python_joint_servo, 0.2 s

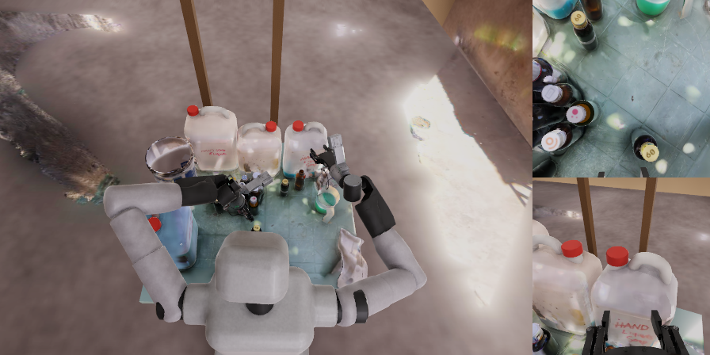R joints 39 56 -32 -104 70 37 -14, 608 -215 336, 88 32 -35, 34 -94 0, 49. L joints -119 33 127 -110 -124 48 14, 395 66 185, 15 -20 -97, -81 -59 0, 43. Camera -166 -13 1310, 55 0 -84, 2 -100 1
right.servo_j([0.683, 0.971, -0.551, -1.822, 1.228, 0.646, -0.236])
right.gripper.move(0.049)
left.servo_j([-2.075, 0.571, 2.218, -1.915, -2.157, 0.833, 0.244])
left.gripper.move(0.043)

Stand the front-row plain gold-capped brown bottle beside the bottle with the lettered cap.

right.gripper.move(0.050)
left.servo_j([-2.003, 0.670, 2.242, -1.754, -2.011, 0.856, 0.128])
left.gripper.move(0.044)
